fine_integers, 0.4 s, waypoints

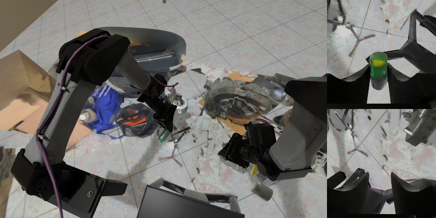R 251 -129 179, 31 42 -85, -12 -87 -47, 39. L 301 122 194, -19 -60 -78, -28 -73 63, 28. Camera 83 -15 821, 43 27 -86, 29 -94 -15
25051,-12856,17912,-26301,2619,-3778,3921,30147,12200,19407,24266,-4279,-1090,2771

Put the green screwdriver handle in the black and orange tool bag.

24551,-21040,14348,-28844,2794,-4779,3810,31374,14464,21104,24452,-6694,108,0
